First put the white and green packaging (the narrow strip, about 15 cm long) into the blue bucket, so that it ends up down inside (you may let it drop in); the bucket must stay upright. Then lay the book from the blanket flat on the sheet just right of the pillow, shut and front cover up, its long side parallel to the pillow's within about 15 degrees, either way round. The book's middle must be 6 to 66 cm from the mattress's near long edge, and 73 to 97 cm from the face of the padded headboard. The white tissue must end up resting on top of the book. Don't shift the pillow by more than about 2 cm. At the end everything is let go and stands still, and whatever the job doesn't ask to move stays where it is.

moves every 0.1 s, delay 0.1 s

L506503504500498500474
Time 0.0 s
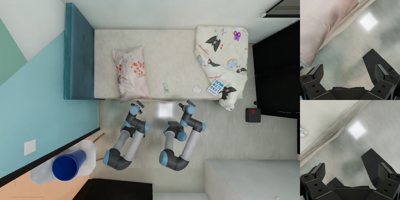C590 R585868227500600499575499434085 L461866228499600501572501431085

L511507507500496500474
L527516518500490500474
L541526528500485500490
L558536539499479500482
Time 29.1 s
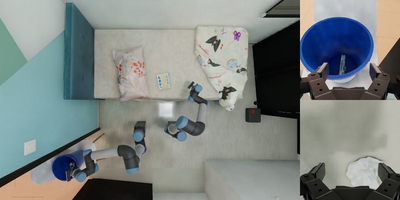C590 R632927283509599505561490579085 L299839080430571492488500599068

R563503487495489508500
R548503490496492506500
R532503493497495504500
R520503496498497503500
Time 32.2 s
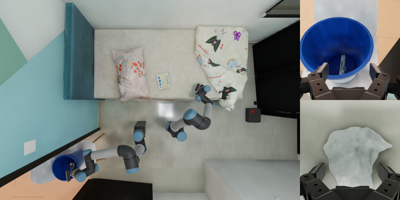C590 R651944280500600500541500591085 L299839080430571492488500599068

hold
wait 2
R500498500
R500497500
R500496500500501500489
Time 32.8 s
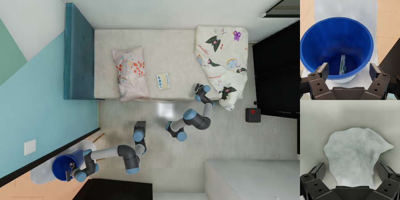C590 R650945280500600500541500591085 L299839080430571492488500599068

R500495500500501500489
R501493500500501500480
R501492501500500500480
R501492501500500500481
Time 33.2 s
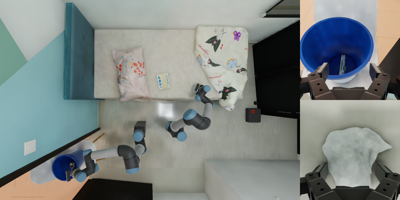C590 R650944280499600500541500591075 L299839080430571492488500599068

R501492501500500499483
R501492501500500499486
R501492501501500499487
R501493501500500500488
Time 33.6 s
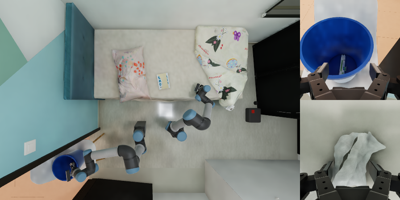C590 R650943280500600500541500591058 L299839080430571492488500599068

R502493501500500500489
R501493500500500500460
R502493501501500500460
R502494501501500499460
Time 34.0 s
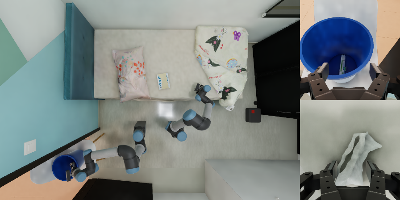C590 R650942280499600499541501591047 L299839080430571492488500599068

R502495501501500499460
R502496501500501499467
R502497500500501500477
R502497500500501500477
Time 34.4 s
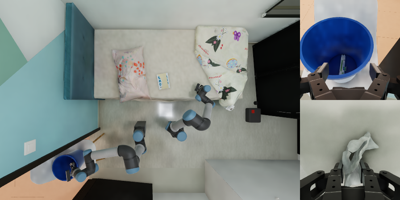C590 R650942280500600500541500591023 L299839080430571492488500599068

R501498500500500500478
R501498501
R502499501
hold
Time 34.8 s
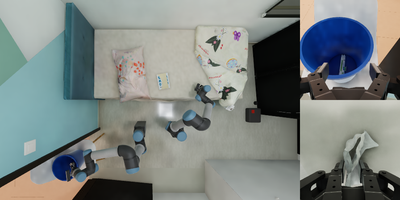C590 R650941280500600500541500591021 L299839080430571492488500599068

hold
hold
hold
R500493499
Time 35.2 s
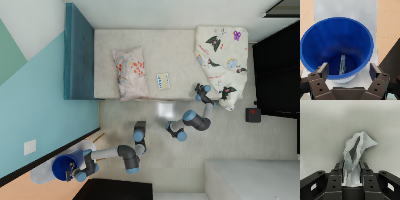C590 R650941280500600500541500591021 L299839080430571492488500599068

R499485499
R499466500
R499448500
R484438504
